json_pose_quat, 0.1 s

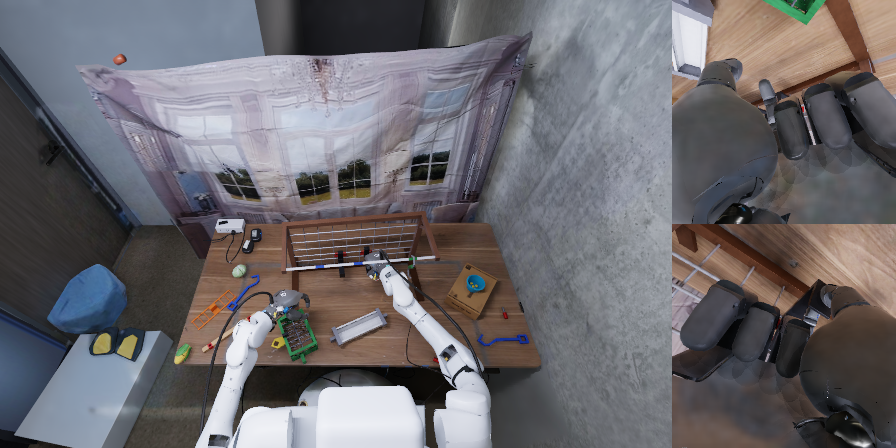R 661 -76 96, 11 -1 -99, -99 1 -11, 4, tips -42 -160 226, -44 -170 227, -17 -147 130, 6 -146 128, 25 -145 122. L 441 178 177, 0 -26 -97, 100 2 0, 25, tips -77 148 218, -78 181 218, -37 148 124, -17 150 124, 3 154 118. Camera -89 39 1346, 63 2 -77, 0 -100 -3
{"right": {"position": [0.661, -0.076, 0.096], "rotation": [0.034, -0.702, 0.710, -0.041], "gripper": 0.004, "thumb": [-0.042, -0.160, 0.226], "index": [-0.044, -0.170, 0.227], "middle": [-0.017, -0.147, 0.130], "ring": [0.006, -0.146, 0.128], "little": [0.025, -0.145, 0.122]}, "left": {"position": [0.441, 0.178, 0.177], "rotation": [0.092, 0.692, 0.710, -0.091], "gripper": 0.025, "thumb": [-0.077, 0.148, 0.218], "index": [-0.078, 0.181, 0.218], "middle": [-0.037, 0.148, 0.124], "ring": [-0.017, 0.150, 0.124], "little": [0.003, 0.154, 0.118]}}

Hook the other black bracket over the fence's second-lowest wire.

{"right": {"position": [0.660, -0.076, 0.087], "rotation": [0.046, -0.702, 0.709, -0.050], "gripper": 0.000, "thumb": [-0.043, -0.159, 0.226]}, "left": {"gripper": 0.028, "thumb": [-0.077, 0.149, 0.218]}}
